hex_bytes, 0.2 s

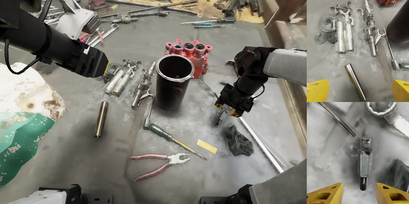R 283 479 275, 0 100 1, 79 0 -61, 35. L -157 265 288, 25 83 50, 89 0 -45, 68. Camera 546, 2 84 54, 100 -2 0

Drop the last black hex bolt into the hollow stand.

7EE83791E7EC7E082D9DB800800800800800800450
